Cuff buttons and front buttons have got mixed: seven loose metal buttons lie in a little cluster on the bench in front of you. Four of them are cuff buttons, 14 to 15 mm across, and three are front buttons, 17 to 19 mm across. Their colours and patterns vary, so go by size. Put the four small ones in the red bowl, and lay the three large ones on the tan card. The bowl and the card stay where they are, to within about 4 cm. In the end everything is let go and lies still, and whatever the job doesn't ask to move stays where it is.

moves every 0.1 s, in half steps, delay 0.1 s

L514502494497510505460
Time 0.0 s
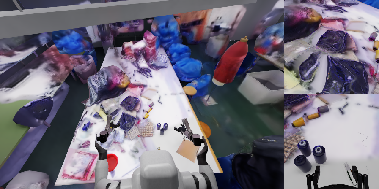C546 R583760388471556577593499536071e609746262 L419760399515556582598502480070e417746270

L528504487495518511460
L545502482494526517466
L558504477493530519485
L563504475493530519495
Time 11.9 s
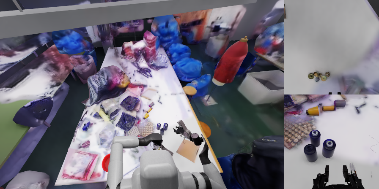C546 R576764383461563567580487559031e620737263 L519794338499600500446500416013e445705325

R479510483498480486500 L438482485501496498490e440464495
R476512481497478488500 L435484484e437458492
R478510485499478488500 L432484489
R480512486500478487500 L434488485501496503490
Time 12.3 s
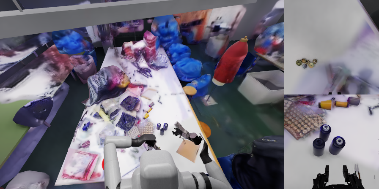C546 R571766379457567560568481570031e625732265 L506790335500600500447500415013e432700322

R479514483498478486500 L432492485
R479512483499480488500 L436494485
R480512486499480488500 L436496485501498498490
R478514485498478486500 L432498485
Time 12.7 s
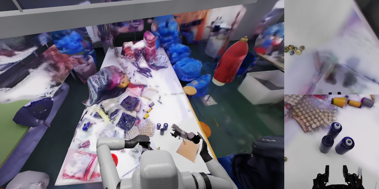C546 R567769376455572553555477580031e629727268 L493789331500600500449500414013e420696317

R480512486500480487500 L434500485500496500490e447474467
R480512486499480488500 L435500484e450472466
R477514482497478488500 L430498484
R482512487499480488500 L435498484500496500490
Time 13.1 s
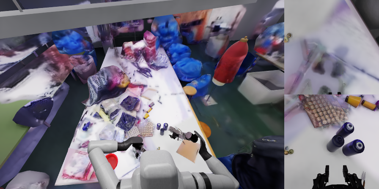C546 R562772372454577544540473588031e631723273 L479789328500600500451500413013e409692310

R481512489499480488500 L436498485
R480514486500478487500 L432500485
R481512489500480487500 L435500486502496501490
R481514489499480488500 L436500485
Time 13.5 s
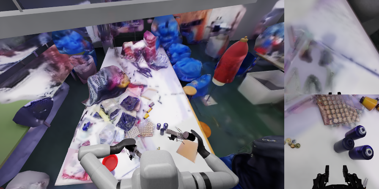C546 R559775369455581537524471593031e631721277 L466789324500600500453500412013e399689299

R479514488499478488500 L433500483
R482514487499480488500 L435500484500496500490
R479514488499480488500 L435498484
R478516487499478488500 L431498482
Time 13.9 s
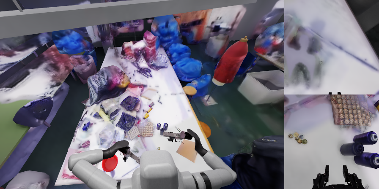C546 R555778366458586530508471595031e630721282 L453789321500600500454500411013e391687286

R479514488499480488500 L435500482500496500490
R481516489499480488500 L435500482
R479518488499478488500 L431498482500496500490
R481516489499480488500 L435498484
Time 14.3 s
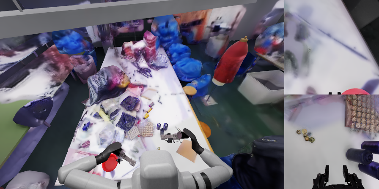C546 R551782363462590522490472595031e628722287 L439789317500600500455500411013e386686272

R480516490499480488500 L436500485500494500490
R478518489499478488500e491492536 L432502485
R481518489498478490500e494486535 L435502484
R485518490499478488500 L436516485500496500490
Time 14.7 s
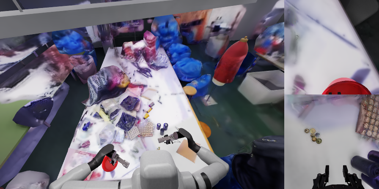C546 R547786360466593516474475593031e626723293 L426789314500600500457500410013e384687258

R485520490500478487500 L436530485500494500490
R481518489499480488500 L443532484
R481522489498478486500e484492537 L462546486
R479528488498474486500e481488544 L475564492500496500490
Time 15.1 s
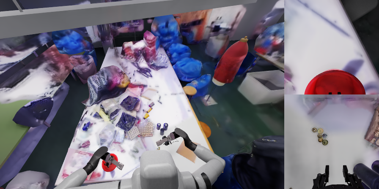C546 R545791357473596510458479588031e623723299 L416796312500600501460501408013e384688252

R487518494501480489500 L485550490
R489516495499480488500 L494538490
R486522491498476486500 L499538497500498500490
R482524491498474486500e476484544 L500532496
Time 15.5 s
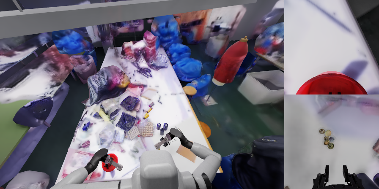C546 R542795356482598506442485580031e619721306 L414805312500600501461501408013e384688256

R485522490498476486500e477476547 L500520496
R492516498501478485500 L501510498497498501514
R492514498500478487500 L501504498498498499513e499510497
R493512496498480490500 L501492498500500500511e499508484
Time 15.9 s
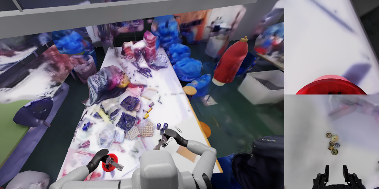C546 R540799354491600502428492569031e614719313 L414807312500600500462501407022e384689258

R493512496498482490500e481474535 L498482495
R495508497500486491500e485466535 L502460496
R500502504502490492500 L500448500
R498502504500492496500 L501450507
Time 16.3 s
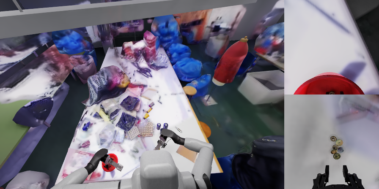C546 R539801353496600501421497562031e611716318 L414801310500600499462499407024e384689253

R500504500499494497500 L499464506
R500502500501496498500e494470522 L500470504
R500502500502496496500e492462525 L501474503
R504498506503496495500 L501478503
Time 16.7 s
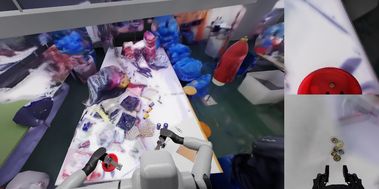C546 R539802353498600500419499559031e609713320 L414794311500600500462500407024e385688249

L501482503
R500500500498498499500 L501484503
Re491470518 L501484503
R500502500499496497500e489464522 L502484501
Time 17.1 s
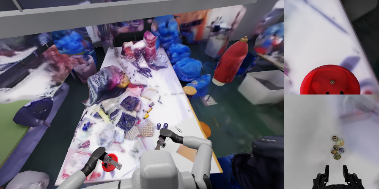C546 R538802352498600499419499558031e608711322 L414791311500600500462500407024e385688247

R505498509503496495500 L502484501
L502490501
L501496503
Re495478511
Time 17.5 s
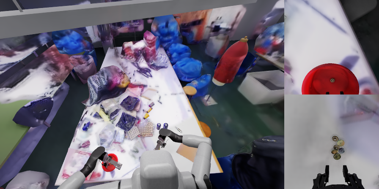C546 R539802353500600500418500557031e607708324 L414789311500600500462500407024e385688245

Re496480509
hold
hold
hold
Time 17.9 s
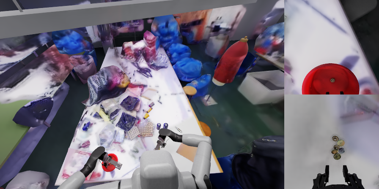C546 R539802353500600500418500557031e607706325 L414789311500600500462500407024e385688245

R497504496
R494508495
R494508495
R495510493e491486509
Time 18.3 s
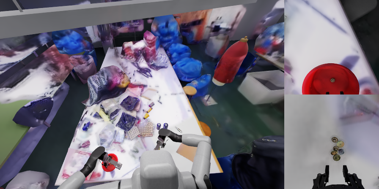C546 R538803353501600500418500557031e606706326 L414789311500600500462500407024e385688245

R495512493e489482513
R498506499
R498508499
R496512498
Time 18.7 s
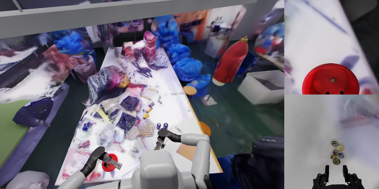C546 R537804352501600500418500557031e604704327 L414789311500600500462500407024e385688245

R498510495
R498510495e492488507
R497514496e491488509
R501508503
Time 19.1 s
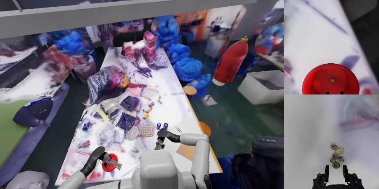C546 R536807351500600500418500557031e603704328 L414789311500600500462500407024e385688245

R502510501
R500512500
R500514496
R500512496
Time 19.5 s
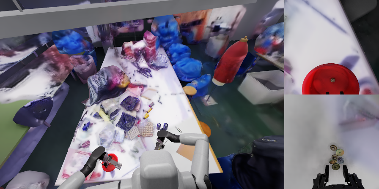C546 R536809351501600500418500557031e602704329 L414789311500600500462500407024e385688245

R501510498
R501508498e496492505
R501508498e495492506
R502508501
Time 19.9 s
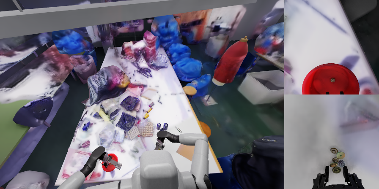C546 R536810351500600500418500557031e601704329 L414789311500600500462500407024e385688245

R500500500
R500500500
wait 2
R503504499
R503506499
R503504499500500500470
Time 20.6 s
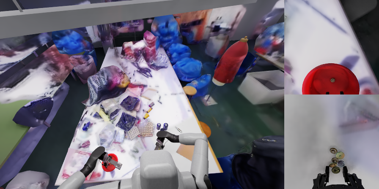C546 R536810351500600500418500557030e601704329 L414789311500600500462500407024e385688245

R503504499500500500470
R503504499500500500482
R501502498500500500483
R503502499500500500483
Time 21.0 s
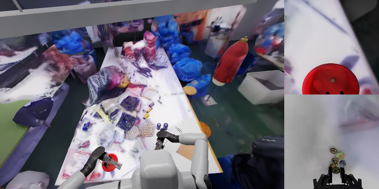C546 R536811351500600500418500557017e601704329 L414789311500600500462500407024e385688245

R503502499500500500483
R501490498
R501476498
R500460500
R498452504
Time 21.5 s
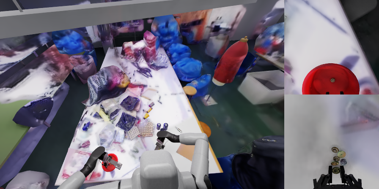C546 R537807351501600500418501557017e602702329 L414789311500600500462500407024e385688245

R497468505
R497486505
hold
hold
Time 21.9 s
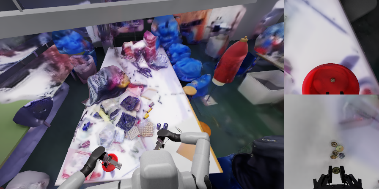C546 R536803351501600500418500557017e603700329 L414789311500600500462500407024e385688246

hold
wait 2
R519494498500512500490 L524500505500508500500
R538488496500524500490 L546500511500514500500
R553486497500530500490 L562500515500516500500
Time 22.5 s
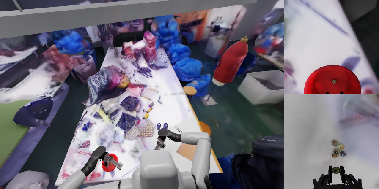C546 R540802351501600500423500564017e607699327 L418789313500600501458501409024e385688249

R560486496500530500490 L568502515500516500500
R553490497500524500490 L563502513498514499500
R553492497500524500490 L564502511498514499500
R557492497500528500490 L566502515499516502500
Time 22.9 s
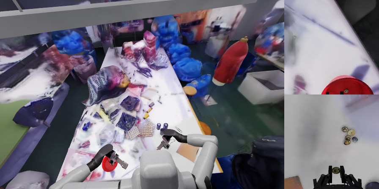C546 R551800350501600500437501577017e615698321 L431789316500600501449501414024e385688261

R553494497500524500490 L563502513500516500500
R551496496502524501490 L563502513500514500500
R556498494500528500490 L568502515500514500500
R554500493500526500490 L565500514498516499500
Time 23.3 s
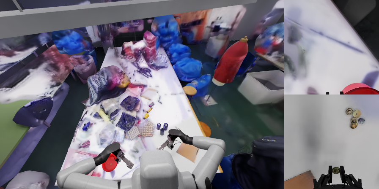C546 R563798349501600500453501588017e623696314 L444789320500600501441500419024e387689275

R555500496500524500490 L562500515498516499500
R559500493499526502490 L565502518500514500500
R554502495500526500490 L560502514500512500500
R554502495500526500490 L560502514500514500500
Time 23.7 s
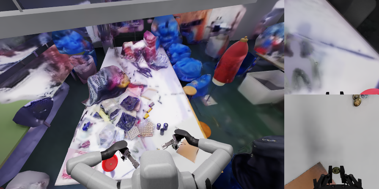C546 R574798348500600500470500595017e629695306 L457789323500600500433500426024e393691289

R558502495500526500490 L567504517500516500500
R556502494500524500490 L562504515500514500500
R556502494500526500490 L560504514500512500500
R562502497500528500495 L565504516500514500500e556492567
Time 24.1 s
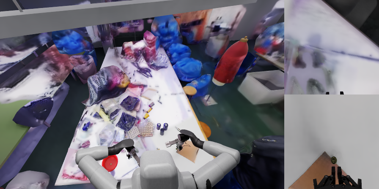C546 R584798347500600500487500599000e633693299 L470789326500600500426500433024e401692301

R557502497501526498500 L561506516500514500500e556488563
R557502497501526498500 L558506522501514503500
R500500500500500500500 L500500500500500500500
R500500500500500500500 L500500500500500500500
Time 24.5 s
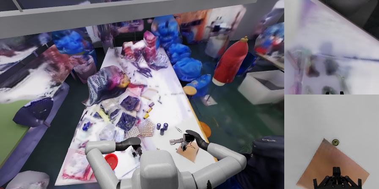C546 R593798347501600500501500600000e636692294 L479790328500600500421500439024e409691310

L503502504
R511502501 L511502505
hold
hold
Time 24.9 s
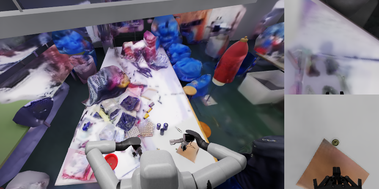C546 R593798347500600500502500600000e636692294 L479790329500600500421500439024e409691310

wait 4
R496502498500510500529
R490504497500522500529
R487506496500530500522
R482508496500532500505
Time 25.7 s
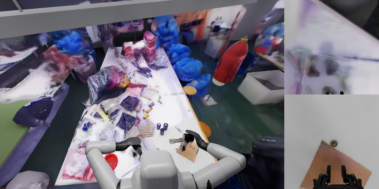C546 R591799347500600500516500599028e636693294 L479790329500600500421500439024e409691310

R482510496500532500500
R480510495500532500500
R483510494498532499500
R483508494498530499500
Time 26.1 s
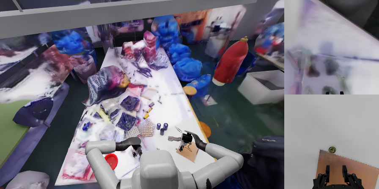C546 R588801346500600500540500592028e635695296 L479790329500600500421500439024e409691310

R488506497500518500500
R491506496500514500500
R489506495500520500500
R488506497500522500500
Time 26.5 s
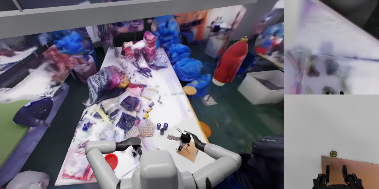C546 R585802346500600501554499584028e634698296 L479790329500600500421500439024e409691310

R489508495498524499500
R489508495498526499500
R493506496500514500500
R498502499
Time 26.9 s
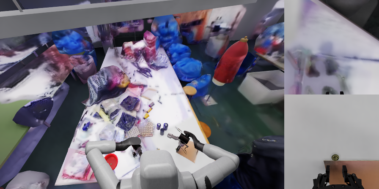C546 R583803345500600500566500575028e633701296 L479790329500600500421500439024e409691310

R500500500e500492504
Re500490504
hold
hold
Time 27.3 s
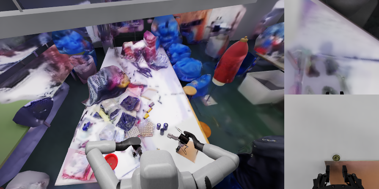C546 R583803345500600500566500575028e633701297 L479790329500600500421500439024e409691310

hold
hold
hold
hold
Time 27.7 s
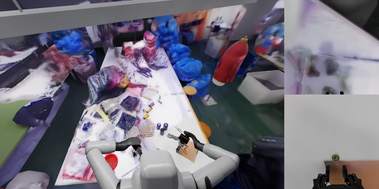C546 R583803345500600500566500575028e633701297 L479790329500600500421500439024e409691310

hold
R496504503
R493508505
R493508505
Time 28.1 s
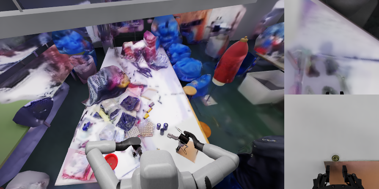C546 R583803346500600500566500575028e633701297 L479790329500600500421500439024e409691310

R494508504
R493510505
R494510504e493492519
R494510504e493488519
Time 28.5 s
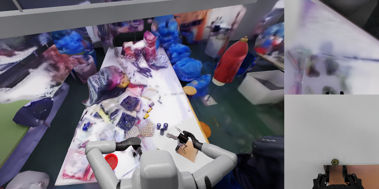C546 R581805346500600500566500575028e632702299 L479790329500600500421500439024e409691310

R497508510
R496508509
R496510503
R496512503
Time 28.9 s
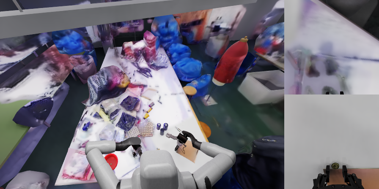C546 R581807348500600500566500575028e631701302 L479790329500600500421500439024e409691310

R497512501
R498512499e493490514
R501514498e495488515
R503510504
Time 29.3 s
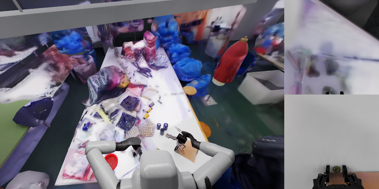C546 R580809348500600500566500575028e630701303 L479790329500600500421500439024e409691310

R501508503
R499508502
R500510500
R499510497
